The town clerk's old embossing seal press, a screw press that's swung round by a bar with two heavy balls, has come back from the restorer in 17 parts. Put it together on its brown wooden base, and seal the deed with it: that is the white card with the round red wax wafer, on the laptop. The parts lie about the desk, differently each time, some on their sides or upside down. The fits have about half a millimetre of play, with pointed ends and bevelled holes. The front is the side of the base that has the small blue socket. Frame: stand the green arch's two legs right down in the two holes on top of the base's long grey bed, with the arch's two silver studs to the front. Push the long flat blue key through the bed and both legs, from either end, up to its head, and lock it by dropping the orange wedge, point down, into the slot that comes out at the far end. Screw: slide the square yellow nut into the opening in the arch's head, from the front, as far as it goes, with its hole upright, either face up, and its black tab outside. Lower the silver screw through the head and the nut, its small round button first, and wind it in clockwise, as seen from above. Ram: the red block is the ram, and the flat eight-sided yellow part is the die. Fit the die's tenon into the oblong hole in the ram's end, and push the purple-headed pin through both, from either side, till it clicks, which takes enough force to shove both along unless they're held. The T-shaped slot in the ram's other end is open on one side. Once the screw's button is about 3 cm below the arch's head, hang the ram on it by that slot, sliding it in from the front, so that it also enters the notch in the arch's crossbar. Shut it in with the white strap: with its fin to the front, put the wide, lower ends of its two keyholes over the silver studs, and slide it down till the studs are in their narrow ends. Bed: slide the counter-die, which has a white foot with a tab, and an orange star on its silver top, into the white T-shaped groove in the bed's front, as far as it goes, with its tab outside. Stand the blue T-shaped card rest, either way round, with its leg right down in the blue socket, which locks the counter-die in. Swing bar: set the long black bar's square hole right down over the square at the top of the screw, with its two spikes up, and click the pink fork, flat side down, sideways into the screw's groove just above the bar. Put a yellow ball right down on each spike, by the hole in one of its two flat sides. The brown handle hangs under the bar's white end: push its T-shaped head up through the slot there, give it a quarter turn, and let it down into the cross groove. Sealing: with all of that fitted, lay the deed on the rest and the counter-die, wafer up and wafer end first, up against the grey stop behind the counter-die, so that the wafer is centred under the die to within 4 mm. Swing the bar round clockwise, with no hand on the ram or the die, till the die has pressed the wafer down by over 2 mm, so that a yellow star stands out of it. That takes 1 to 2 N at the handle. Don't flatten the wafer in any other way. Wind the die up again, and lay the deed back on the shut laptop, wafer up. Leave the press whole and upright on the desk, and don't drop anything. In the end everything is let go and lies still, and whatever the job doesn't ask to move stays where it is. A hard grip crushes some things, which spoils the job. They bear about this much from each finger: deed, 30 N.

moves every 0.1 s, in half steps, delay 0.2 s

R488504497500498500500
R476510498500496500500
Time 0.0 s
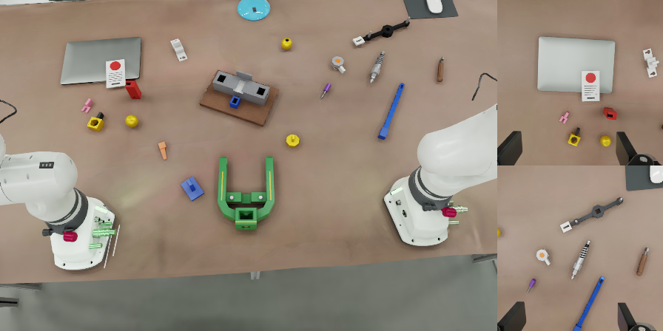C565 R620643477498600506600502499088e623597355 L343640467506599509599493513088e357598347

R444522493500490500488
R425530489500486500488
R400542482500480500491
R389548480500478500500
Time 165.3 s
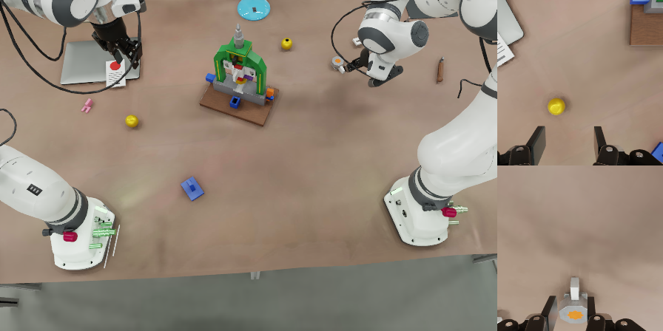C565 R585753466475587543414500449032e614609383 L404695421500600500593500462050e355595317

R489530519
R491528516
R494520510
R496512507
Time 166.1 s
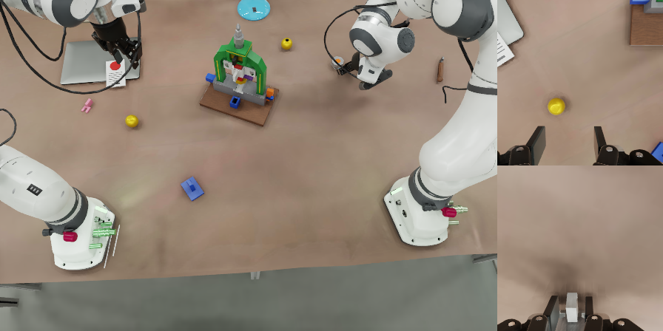C565 R583764472475587543414500449029e608616391 L404695421500600500593500462050e355595317

R498500496500500500490
R499500497500500500490
R499500497500500500490
hold
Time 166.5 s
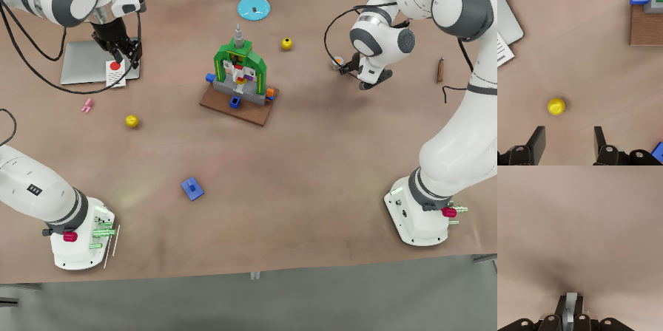C565 R583764472475586544414500449010e608616391 L404695421500600500593500462050e355595317

R500494500 L507506504496496495500
R502488501 L514514508492492493500
R500470500 L527532520484486484500
R498456499502498501490 L540542530477482475500
R492448486505486499490 L553556540470476464500
R485450473507478495490 L561562542466470459500
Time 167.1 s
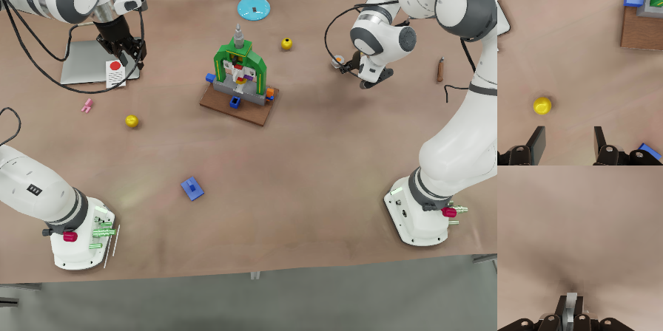C565 R582760471474586544414500449010e609614389 L408699423510599492595488470050e358595324

R471458454514462492490 L569566544462470457500
R461462443519450490490 L569566544462470457500
R458470429521442491490 L571564545463468456500
R458472429525438489490 L568564542463468456500
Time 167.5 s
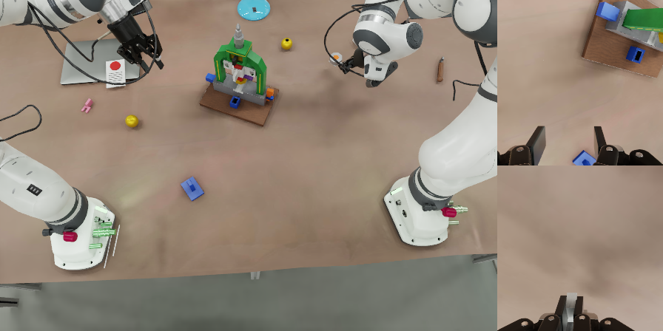C565 R577751464469584544428510431010e611607379 L421713430542587473590456499050e367598346

R455474435527436490490 L569564540465470457500
R455478437525436489490 L571562541465470457500
R454482444525436489490 L562556536470472464500
R452482447525436489490 L550548529474478469500
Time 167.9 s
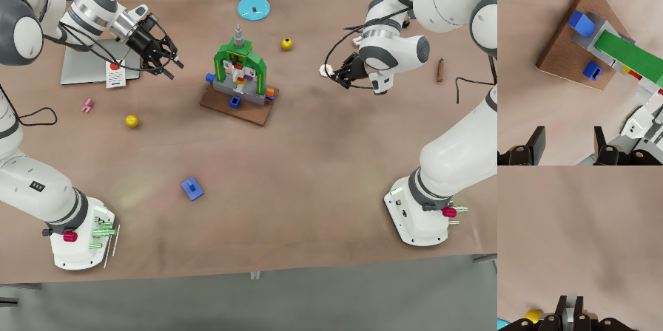C565 R568746449455580541469529409010e611601366 L436726438574559467568435534050e374610369

R451484449525436489490 L535526520484486479500
R454484451523434488490 L523518516489490487500
R453486454525436489490 L509506508496496495500
R453486457525436489490 L503502502
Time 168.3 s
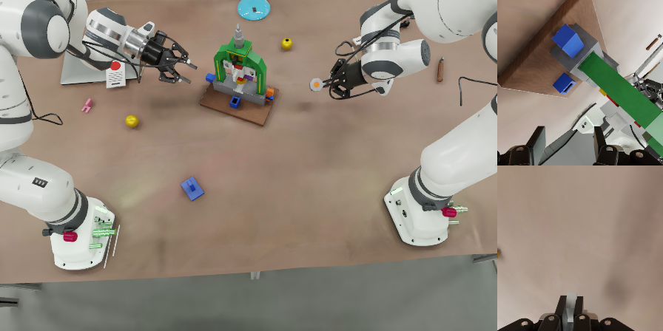C565 R557743437444578530519547414010e611599359 L445735443588537471548431554050e376621382

R452488459525436489490
R451488460523434488490 L497504501
R452490463522436490490 L498504499
R452492468522436490490
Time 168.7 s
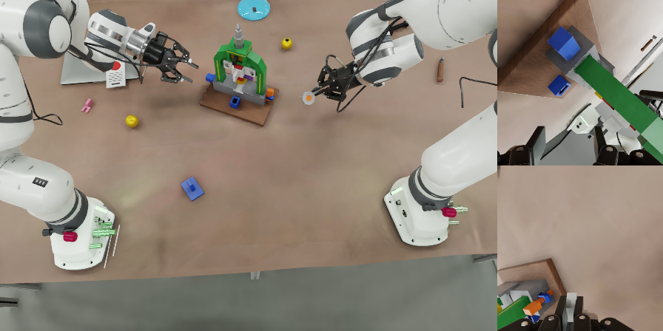C565 R548741429440578517556556439010e611598355 L446735444589536471546430555050e376622383

R452492470523436488490
R450494471523434488490
R449496473523434488490
R450498478522436490490
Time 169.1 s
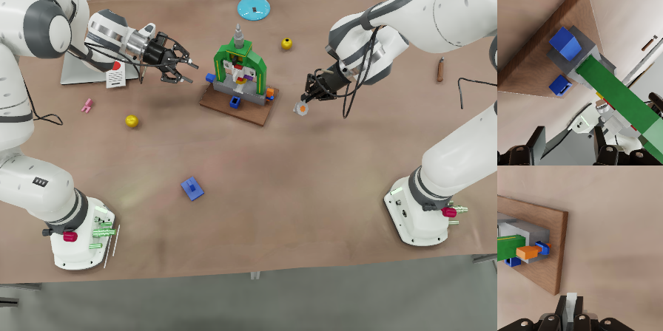C565 R538739420442581502580558484010e610598354 L446735444589536471546431555050e376623384

R451498481521436487490
R448498482521436487490
R447500483521436487490
R448502486521434487490
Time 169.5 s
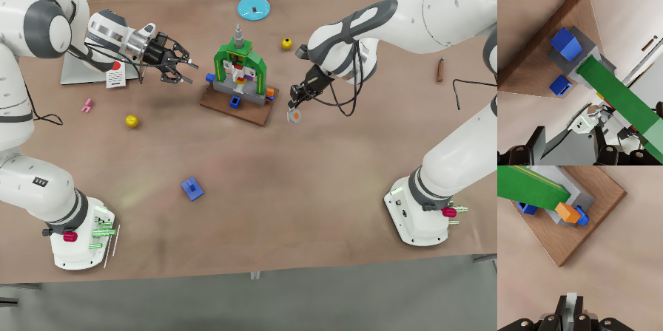C565 R526739413454588488578547542010e607599356 L446735444589536471546431555050e376623384

R448502491521434484490
R447500492521436484490
R446502494521438484490
R446504497521436484490
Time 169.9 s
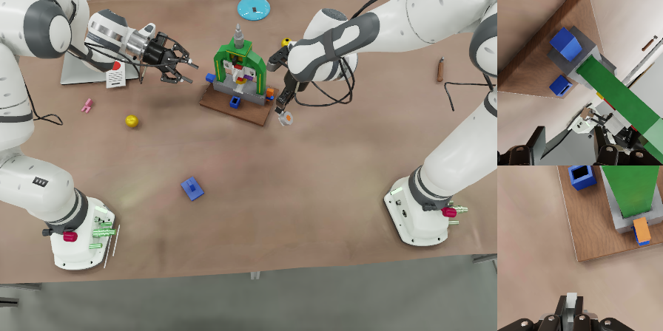C565 R515739409471594483550530582010e602601360 L446735444589536471546431555050e376623384

R446506501522436482490
R445504503523436481490
R444506505523438481490
R442506508521438480490
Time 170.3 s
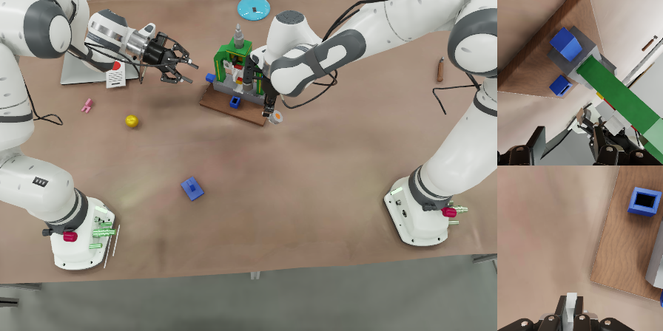C565 R505741407490599489506512599010e594606365 L446735444589536471546431555050e376623384

R443510515522438478490
R440510516525438477490
R437512517526438476490
R439512522526440476490
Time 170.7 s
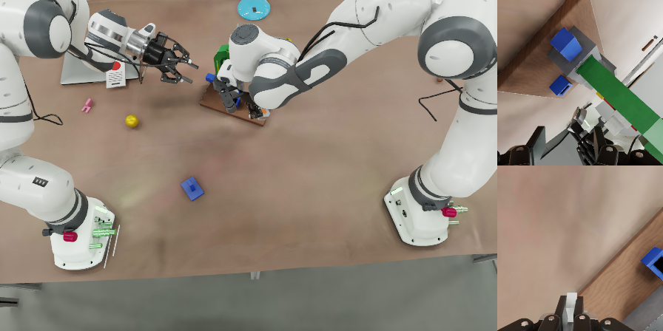C565 R495742407506600502464500593010e585611369 L446735444589536471546431555050e376623384

R439516534526442476490
R439518539526444476490
R450516543525452477490
R459514548522460482490
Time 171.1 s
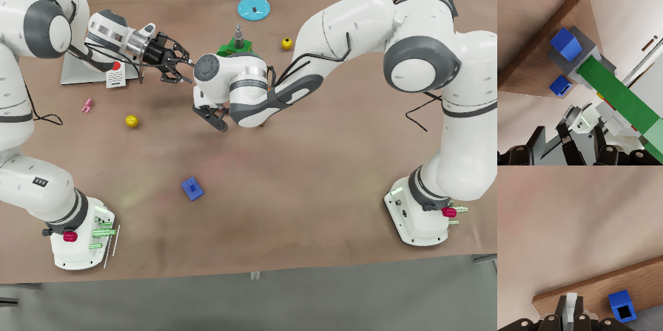C565 R482747411518594529422496562010e571622369 L446735444589536471546431555050e376623384

R480510551513474489490
R491508548507484495490
R498504536504492498490
R500502523
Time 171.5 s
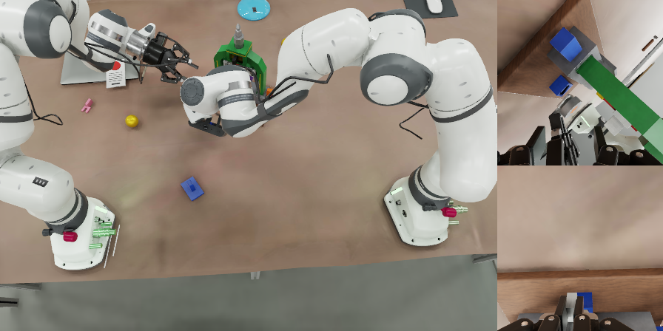C565 R476750420520587545408500540010e563630368 L446735444589536471546431555050e376623384

R498500511
R494496506
R494496503
R495498501
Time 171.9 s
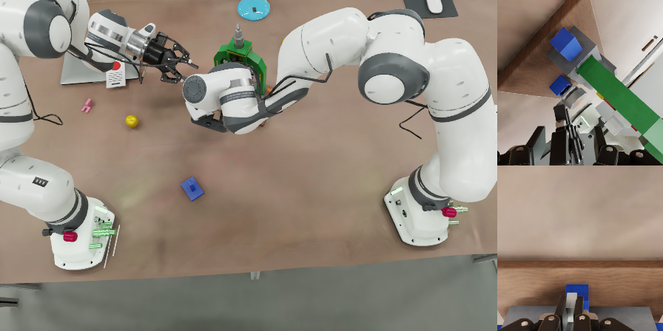C565 R476751424520586547407501538010e563631369 L446735444589536471546431555050e376623384

R496498502
R496498502
hold
hold
hold
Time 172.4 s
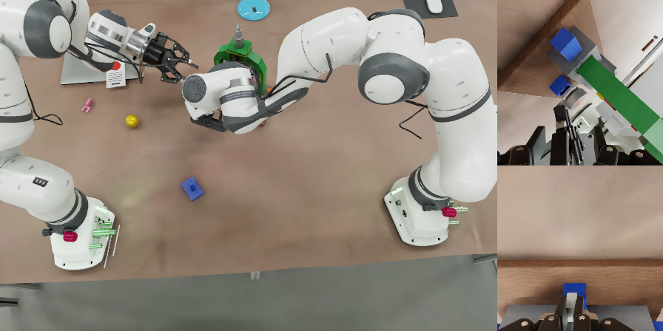C565 R476751424519586547407500538010e563631369 L446735444589536471546431555050e376623384

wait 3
R502500504
R503502506
R506502510
R507502511
R506500510
R506500510
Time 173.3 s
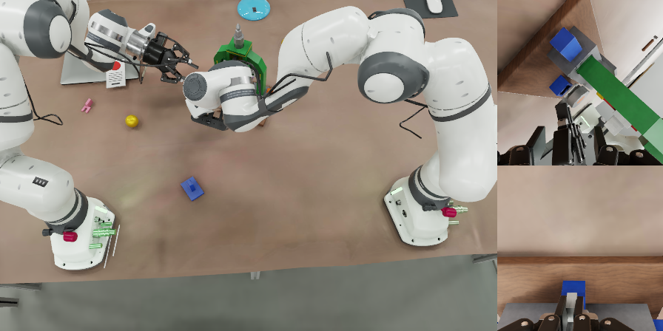C565 R476751426519586547407500538010e563631370 L446735444589536471546431555050e376623384

R506500510
R506500510
R508500514
R508500514
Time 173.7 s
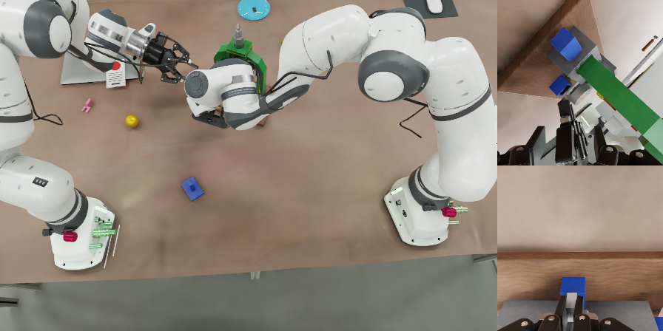C565 R477751428519586547407500538010e564631371 L446735444589536471546431555050e376623384

R506500510
R506500510
R506500510
R506500510
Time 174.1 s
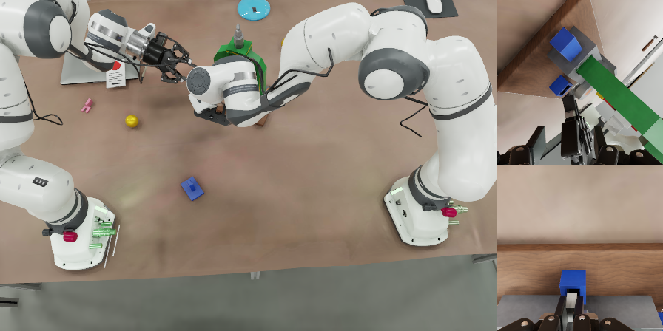C565 R478751430519586547407500538010e564631372 L446735444589536471546431555050e376623384

R505500512
R506500513
R506500510
R506500510
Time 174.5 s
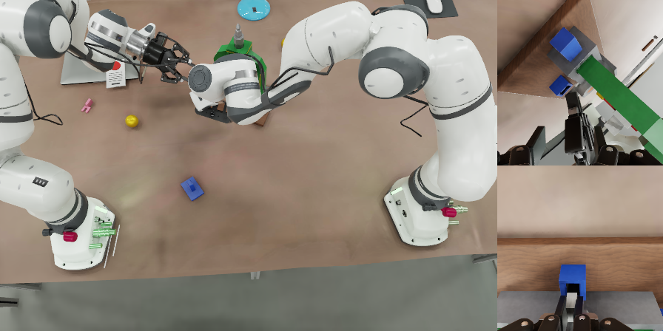C565 R479751432519586547407500538010e565631373 L446735444589536471546431555050e376623384

R506500510
R505500512
R506500513
R506500510
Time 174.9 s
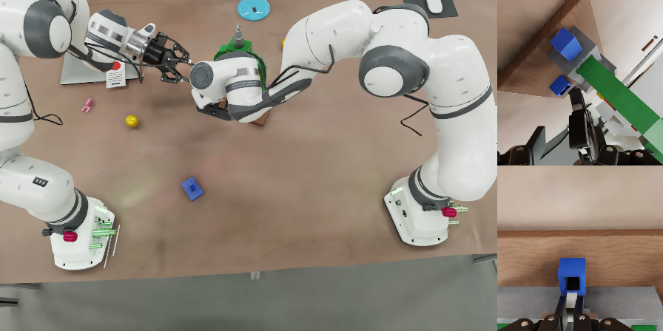C565 R480751435519586547407500538010e565631373 L446735444589536471546431555050e376623384

R506500510
R505500507
R505500507
R504500505
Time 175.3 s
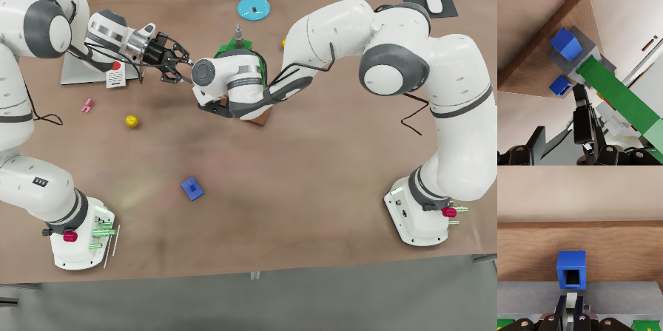C565 R481751437519586547407500538010e566631374 L446735444589536471546431555050e376623384

R502500504
R502500504
R502500504
R502500504
R502500504
R502500504
R502500504
R502500504
R501500503500500500514
R499498502500500500510
R498494499500500500510
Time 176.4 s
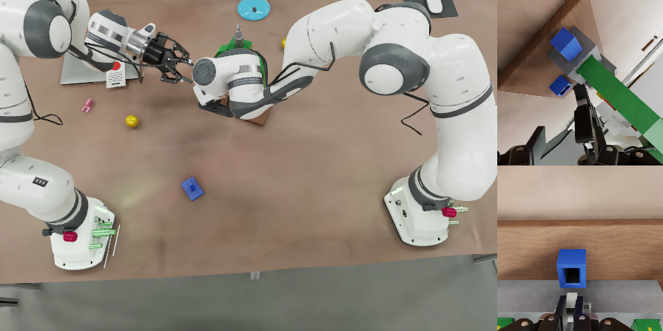C565 R481751437519586547407500537010e566631374 L446735444589536471546431555050e376623384

R491488499
R490476490
R493468475
R497452461 L503494490501504503500
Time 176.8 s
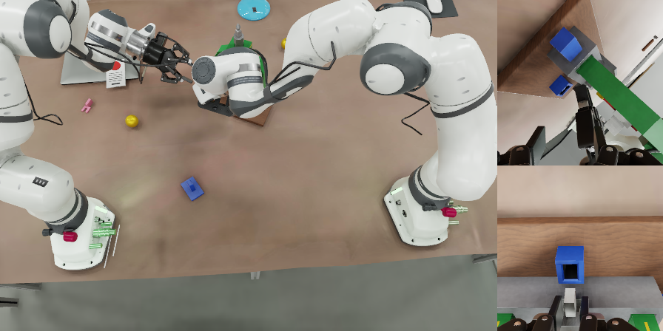C565 R481749437519586547407500537021e566630374 L446735444589536471546431555050e376623384

R502448457 L508490479503510506500
R517444443498502499530 L519478451509522512494
R530444432498502499530 L527470428512532519494
R552440417500500500526 L534466402516542525500
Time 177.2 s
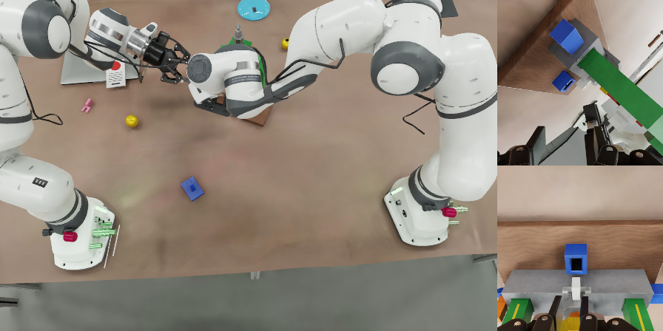C565 R480739430519586547407500537022e569624370 L447734440586539466551431551049e377620381

R567438412500500500517 L532466389521548528500
R586442415500500500508 L526476379521554531500
R592444424 L522482377522556534500
R606452448 L515494377522556534500
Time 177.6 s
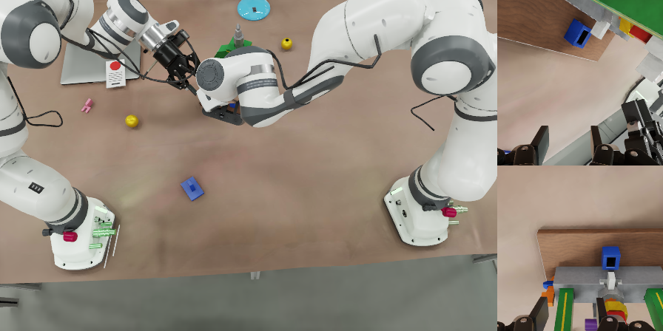C565 R488728416519586547407500537050e579613362 L453728422567555450572436526043e380612371

R611456463 L513498378523556532500
R614470499 L501510378523556532500
R613480521 L498516383523556532500
R601500553 L490526388523556532500
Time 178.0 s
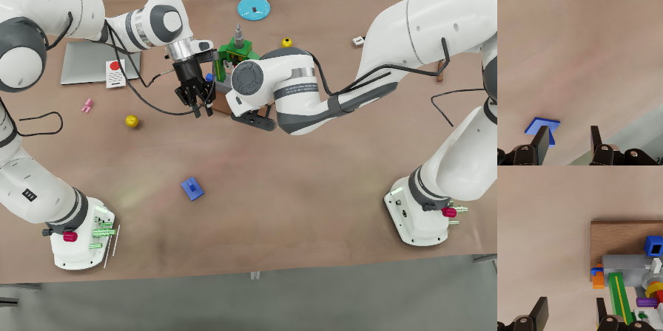C565 R509716405519586547407500537050e598600349 L457725395526576441587455480043e384605356

R589510570 L486532393523556532500
R565518576 L480544403522550529500
R548518574 L477552411520544525500
R528514548 L478554439515530518500
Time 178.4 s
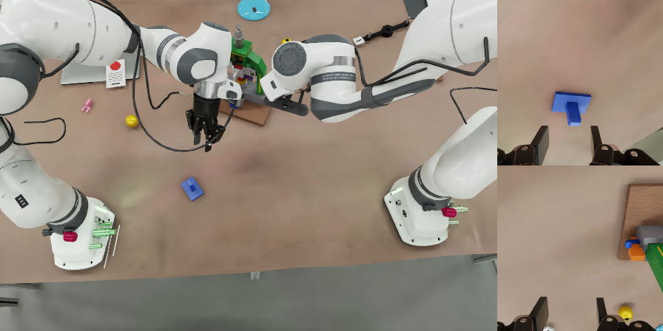C565 R531714415519586547407500538050e612596341 L456730370483586453576481438043e388602346

R515512530 L481548457509520512500
R504506509 L485530482504510505500
L489520491
L496508500
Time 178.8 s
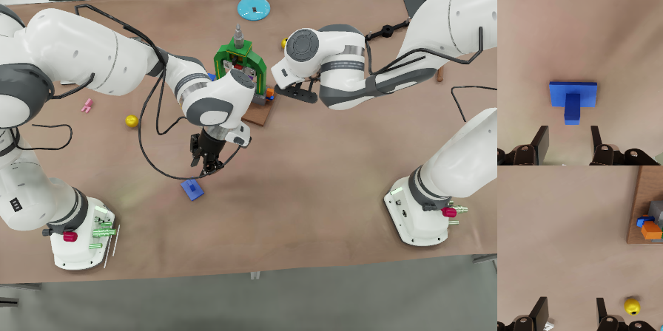C565 R539717427519586547407500537050e612596344 L452741355461587470559499419043e394604343

L497502501
hold
hold
hold
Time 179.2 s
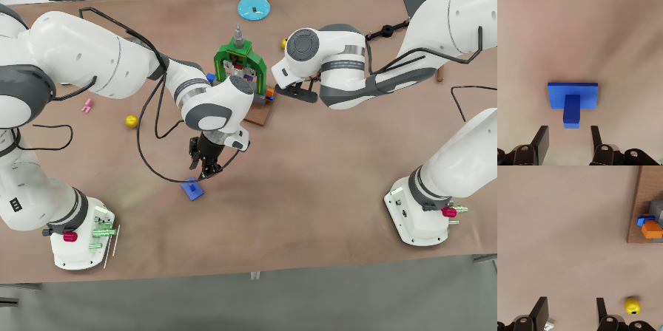C565 R539718427519586547407500537050e612596344 L451743354460587471558500419043e395604343

hold
L494506499
L491512495
L484528491501502503500
L484540488
L483544486
L482540487
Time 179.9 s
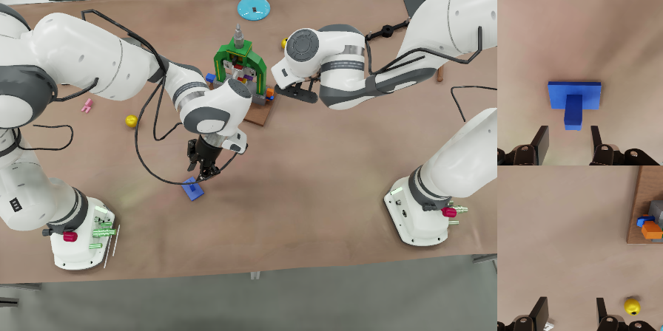C565 R539718427519586547407500537050e612596344 L448747353458586471557501418043e395605343

L484534488
L487532490
L492524493
L494514494
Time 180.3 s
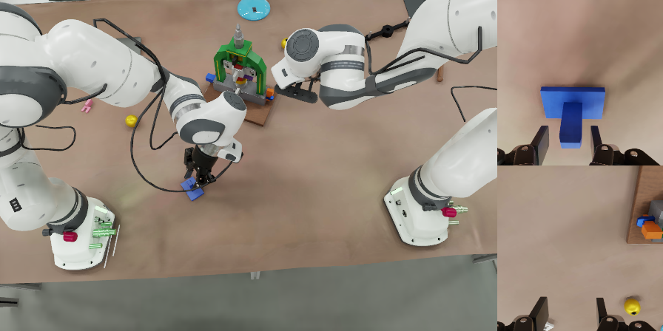C565 R539718427519586547407500537050e612596344 L444754350458586471557501418043e398606345

L499506497501500498460
L498504499501500498460
L500500500500500500460
L498500499500500500469
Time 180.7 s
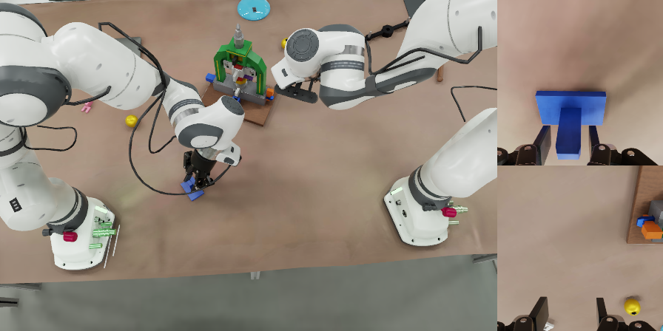C565 R539718427519586547407500537050e612596344 L444757349459586472557501418035e399607345

L500500500500500500477
L500500500500500500477
L500500500500500500477
hold
R490492494496504500500 L500494500
R481486489490506501500 L500488500
R458466473478512501516 L500470500
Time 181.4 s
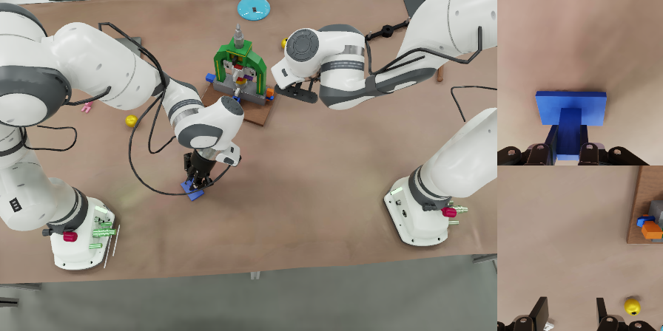C565 R538718427519587546407500538050e612596344 L443757349459587472557501418023e399607345

R443454463471518502516 L500458500503500499490
R419436449462524501513 L510446503513504498490
R408430443457526503500 L515442506521508496490
R403426440454528504500 L529440510537512491490
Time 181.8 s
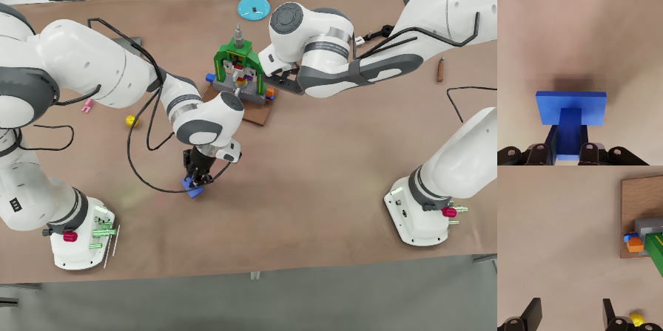C565 R529710420521593529412505548064e609597347 L444751350459588474557502418023e395604342

R406422439454528504500 L536442518549516487490
R405422436454528504500 L544446523560520484490
R405422436454528504500 L550448526565520484490
R416436442460526502500 L554448531566520482490
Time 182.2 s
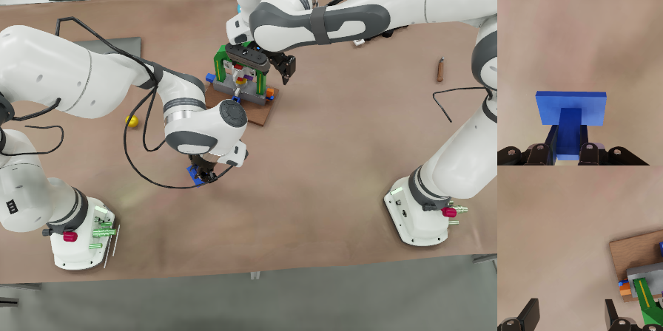C565 R509695407520598492423521561066e598602356 L452738353465594506549523416023e386599332

R425448443464524502500 L555446529566520482490
R448472454473516503500 L552444530566520482490
R465488464482512503500 L554444531567520483490
R486504480493506500500 L554446531567520483490
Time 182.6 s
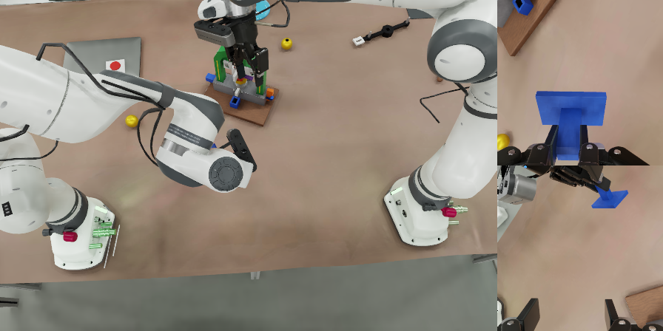C565 R492683394514591462434537565066e587609365 L463726359482583554542556428023e382597326

R494510487497502501500 L556448530566520482490
R499508497 L557448528566522482490
L556444527566522482490
L552452530557518485490
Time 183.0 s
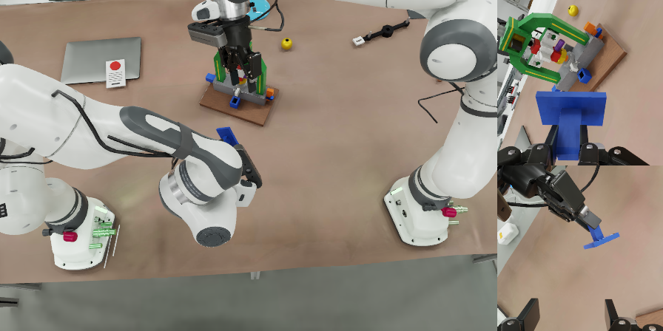C565 R489683389512589455436541565066e585610367 L474713366502547588541580456023e389599324

L547456534552516486490
L539466541538512490490
L529478538527508493490
L516488528511504497490
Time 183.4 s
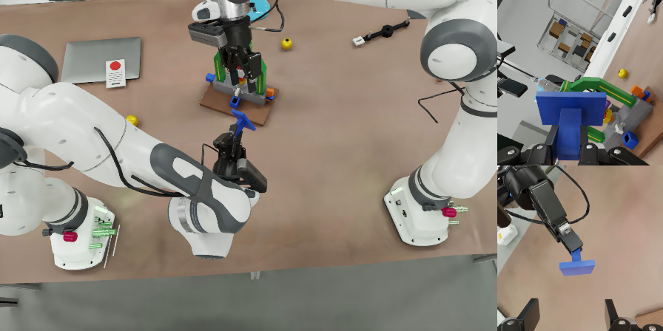C565 R489683389512589455437541565066e585610367 L484703371517510598546587483023e400604325

L510494519
L503500506
hold
hold
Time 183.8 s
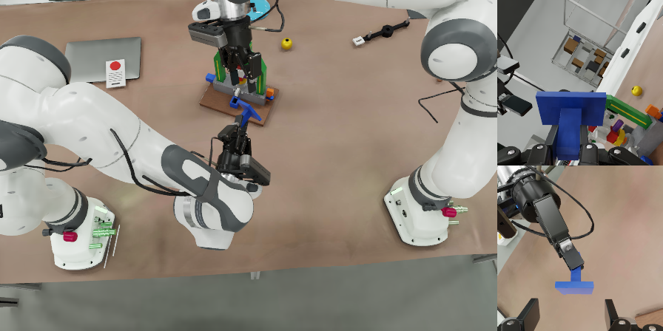C565 R489683389511589455437541566066e585610367 L488700378521499598548587491023e404607327

hold
R502506497
R501512494
R504528486
R504538481497500501500
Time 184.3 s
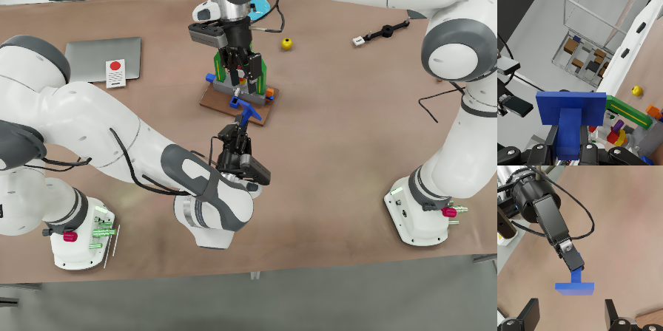C565 R489683389511589455437541566066e586610367 L488700378521499598548587491023e404607327

R505544480
R504540481
R503532483
R503528483
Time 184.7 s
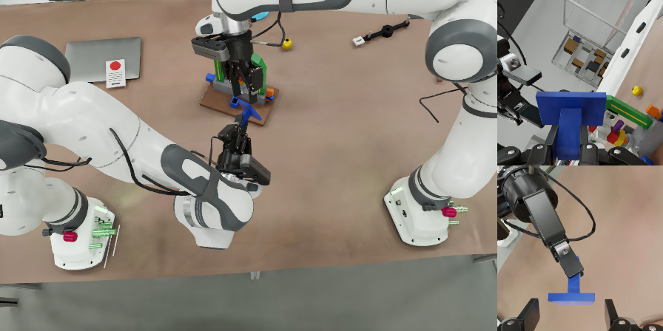C565 R490692385512588454437542565066e586609365 L488700378521499598548587491023e404607327

R502520489
R502514492
R500504496499500502460
R499502497499500502460
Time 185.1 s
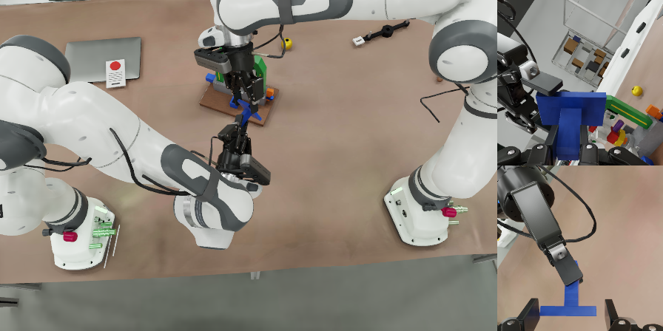C565 R490697382511588454437542565066e587608364 L488700378521499598548587491023e404607327

R500500500499500502460
R500500500500500500460
R499500502500500500460
R499500502500500500460
